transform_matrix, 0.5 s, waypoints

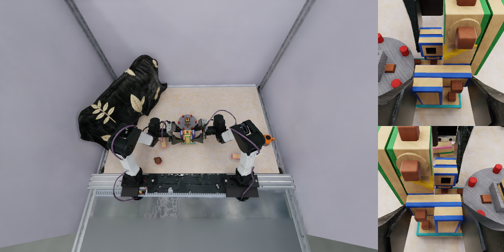R 273 -21 84, -5 99 -13, 100 5 0, 63. L 270 41 80, 4 -99 -13, -100 -4 1, 63. Camera -150 -21 979, 48 2 -88, 1 -100 -2
right matrix: -0.007 0.999 -0.049 0.273 0.130 0.049 0.990 -0.021 0.991 0.000 -0.130 0.084; gripper: 0.063
left matrix: 0.017 -0.999 0.041 0.270 -0.133 -0.043 -0.990 0.041 0.991 0.011 -0.133 0.080; gripper: 0.063

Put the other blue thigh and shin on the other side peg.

right matrix: -0.005 0.998 -0.057 0.272 0.130 0.057 0.990 -0.020 0.991 -0.002 -0.130 0.084; gripper: 0.078
left matrix: 0.016 -0.999 0.032 0.268 -0.133 -0.034 -0.991 0.041 0.991 0.012 -0.134 0.081; gripper: 0.078
